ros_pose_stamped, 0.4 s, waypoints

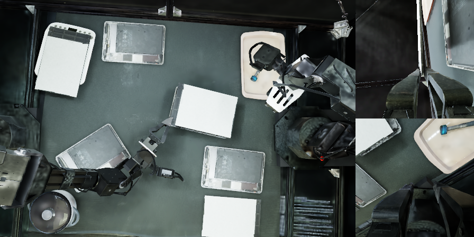R 125 -319 164, 0 -1 -100, 76 -65 0, 26. L 52 -31 90, 73 -67 -10, -8 7 -99, 3. Camera 6 -12 840, 7 -6 -100, 0 -100 6
right_pose: {position: {x: 0.1252, y: -0.3191, z: 0.1643}, orientation: {x: 0.907, y: 0.421, z: -0.002, w: 0.003}}
right_gripper: {position: 0.0260}
left_pose: {position: {x: 0.0519, y: -0.0307, z: 0.0900}, orientation: {x: -0.299, y: 0.679, z: -0.614, w: 0.269}}
left_gripper: {position: 0.0035}

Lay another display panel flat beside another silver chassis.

right_pose: {position: {x: 0.1251, y: -0.3190, z: 0.1640}, orientation: {x: 0.907, y: 0.421, z: -0.002, w: 0.003}}
right_gripper: {position: 0.0269}
left_pose: {position: {x: 0.2063, y: -0.0507, z: 0.0853}, orientation: {x: -0.333, y: 0.725, z: -0.547, w: 0.256}}
left_gripper: {position: 0.0000}
